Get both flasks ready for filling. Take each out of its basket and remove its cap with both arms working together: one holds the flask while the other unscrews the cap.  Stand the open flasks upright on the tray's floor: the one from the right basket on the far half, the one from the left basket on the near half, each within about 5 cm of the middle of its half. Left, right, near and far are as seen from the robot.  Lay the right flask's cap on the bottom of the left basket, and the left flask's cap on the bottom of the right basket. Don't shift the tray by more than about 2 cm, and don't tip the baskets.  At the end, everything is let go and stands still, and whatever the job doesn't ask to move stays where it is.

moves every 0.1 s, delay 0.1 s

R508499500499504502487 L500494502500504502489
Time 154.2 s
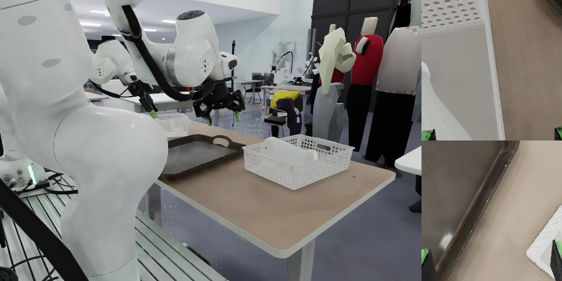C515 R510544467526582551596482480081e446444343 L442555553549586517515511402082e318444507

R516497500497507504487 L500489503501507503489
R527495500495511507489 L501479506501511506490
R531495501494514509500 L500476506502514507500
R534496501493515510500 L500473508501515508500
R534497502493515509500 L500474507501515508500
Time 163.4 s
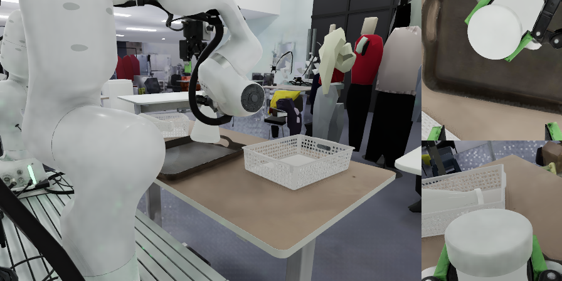C515 R494532502467511594594513532047e463446367 L485508504500600500452500412070e368460505

R487501506507495496490 L504501496
R488502506506496497490 L503501496500499500500
R491503505505497498490 L503501496
R492501503504497498490 L503500498
R496500502 L502500499
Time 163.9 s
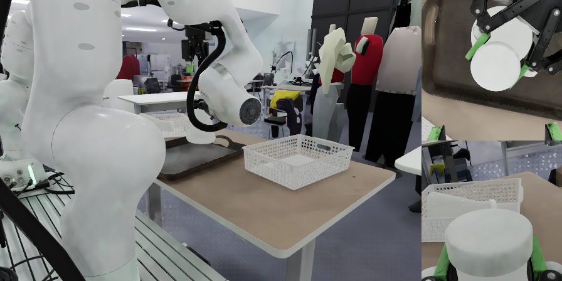C515 R489532504461504592592505539047e465447371 L486508502500600500453500412070e370462504

R496502502502499499490 L502501498500498500500
R494500502503498499490 L502501497
R492502503503498499490 L503501497
R494503503503498498490 L503501497
R497501502 L502501499
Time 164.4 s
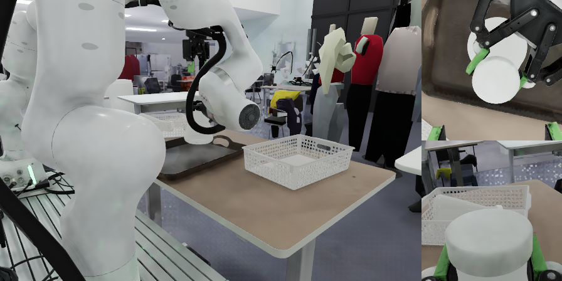C515 R486533505458501591591501542047e466448373 L487508501500600500454500411070e371463504

hold
hold
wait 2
L501513500
L501526499
L502533499
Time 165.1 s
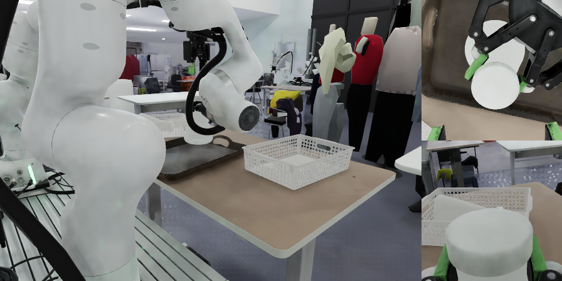C515 R485533505457500590590500543047e467448374 L488511500500600500454500411070e371463504

L500527500
L499519500
L499516500
L500514500
L499511500
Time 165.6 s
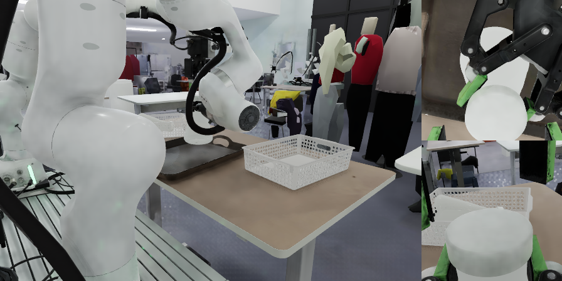C515 R485533505457500590590500543047e467448374 L488523500500600500454500411070e369461504

L499508500
L499507500
L500507501
L500508501
L500507501
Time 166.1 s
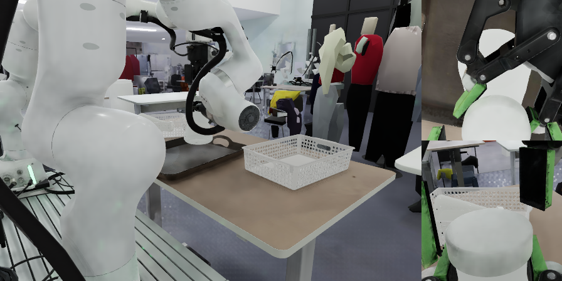C515 R485533505457500590590500543047e467448374 L488527500500600500454500411070e369461504

L499504500500499500460
L499502500500499500460
L499501500500500500460
L500501500500500500460
L500501502501500500460
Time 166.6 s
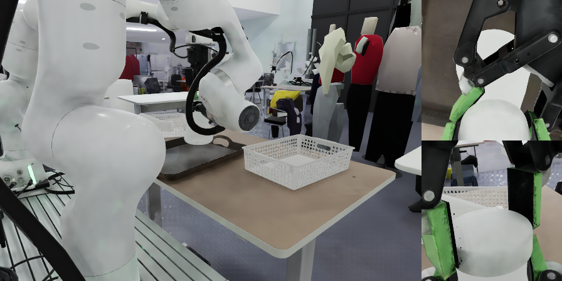C515 R485533505457500590590500543047e467448374 L488529500500600499455499411052e369461504

L500501502501500500460
L500501502501500500460
L500501502
L500501502
L500501502
L500501502500488500490
L500501502500476500490
L501501501500461500490
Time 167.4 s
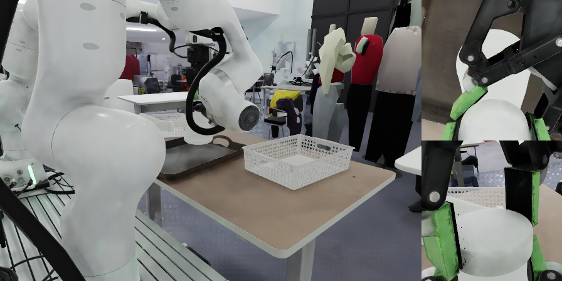C515 R485533505457500590590500543047e467448374 L488528500500600500466499406052e369461504

L501502501500449500490
L500502501501446500490
L500502501501446500490
L500501501500445500490
L500501501500447500490
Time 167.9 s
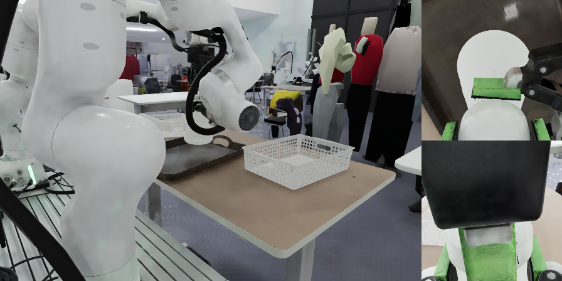C515 R485533505457500590590500543047e467448374 L488528500500600500556500417052e369461502

L500502501500467500490
L500502501500467500490
L500502501500453500490
L500501501500456500490
R500498500 L500503502501465500490
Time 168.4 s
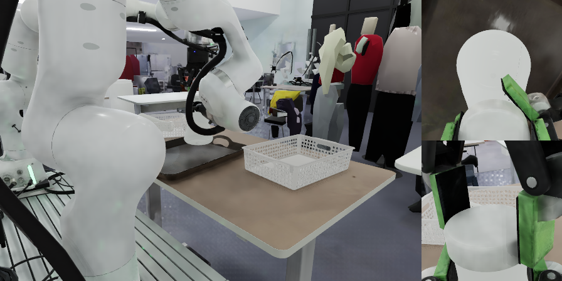C515 R485533505457500590590500543047e467448374 L488528500500600500598500482052e368460501

R500497501 L500502502500477500490
R500497501 L500500502500485500490
R500498500 L500497501500491500490
L500496501500494500490
L500498501
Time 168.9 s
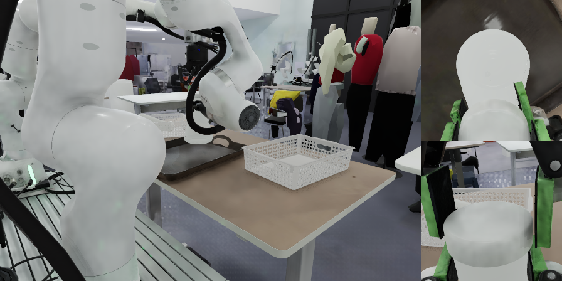C515 R485532505457500590590500543047e467448374 L488526500500600500599500516052e367460501

R500503500
R500503500
R500503500
R500503500
R500502500
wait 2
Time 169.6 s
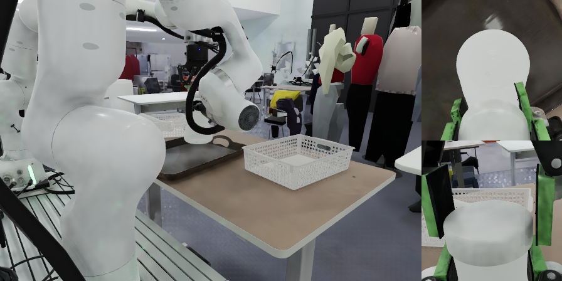C515 R485532505457500590590500543047e467449374 L488526500500600500598500518052e367460501

hold
L499486502
L498473503
R504503504 L490479515
R509504508 L481497523
R512505512 L477511527
R510508510 L478509525
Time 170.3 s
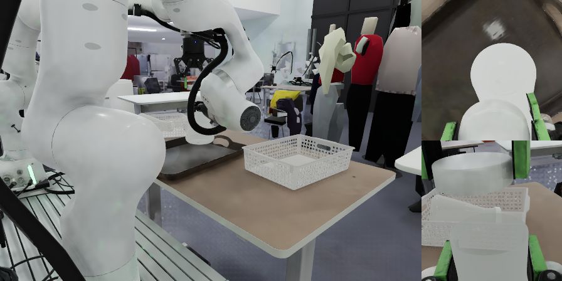C515 R487534507457500591591500543047e468449375 L483521508500600501598500519052e363457503

R508507509 L479509523
R508508508 L480512524
R507505506 L486509515
R504506504 L485507515
R503508503 L483509518
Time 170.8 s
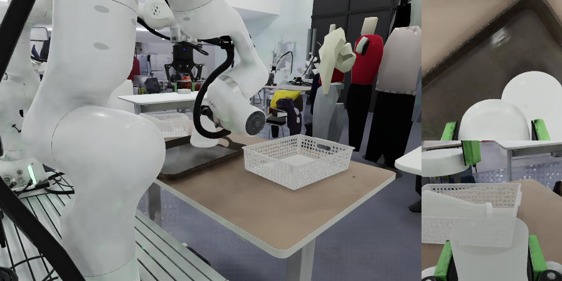C515 R491537511457500590590500543047e472452380 L473525521500600500598500518052e353452507

R503511503 L479513526
R503508503 L485507516
R502504502 L486506514
R501501501 L485509518
R501503501 L479513527
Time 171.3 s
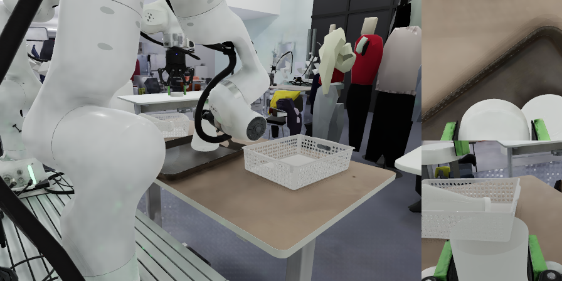C515 R491541511457500590590500543047e474454383 L465530532500600501598500518052e347449510

R501503501 L485507517
R501502501 L486506513
R502502502 L485509518
R502503502 L480512527
R501502502 L485507517
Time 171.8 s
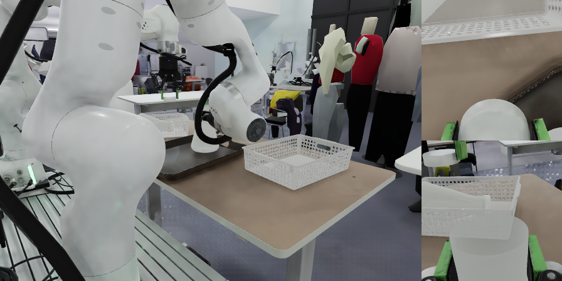C515 R491543511457500590590500543047e474454383 L456535544500600500598500519052e341447513

R501500501 L487506513
L485509517
L480512527
L485507517
L487507514
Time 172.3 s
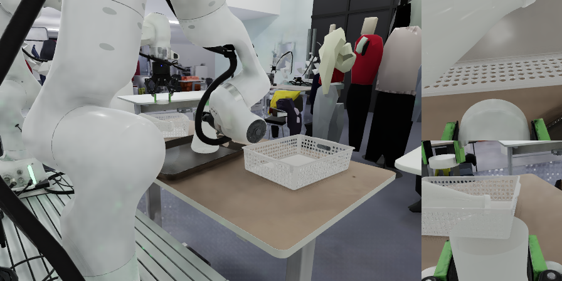C515 R491543512457500590590500543047e475454384 L446540556500600500598500519052e337446515

L485509518
L480512527
L486506517
L488506514
L486509518
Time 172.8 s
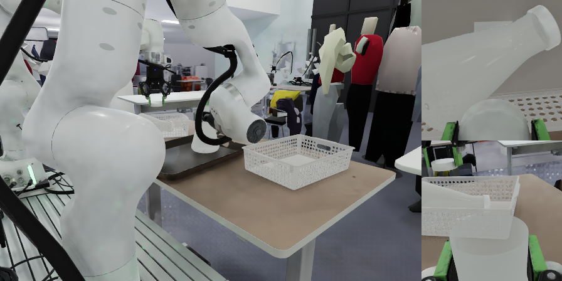C515 R491543512457500590590500543047e475454384 L438544566500600500598500518052e333446517

L480512527
L487508517
L489508513
L487512517
L481517526
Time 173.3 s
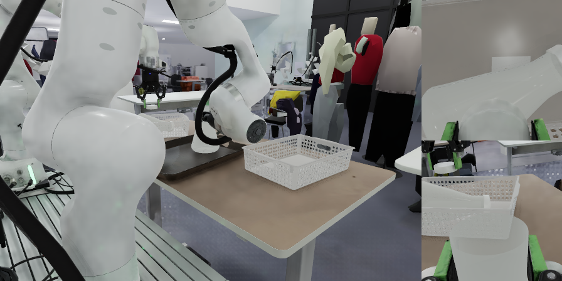C515 R491543512457500590590500543047e475454384 L430549577500600500598500518052e332446519

L488511516
L495516508
L496525507
L492535512
L495522507
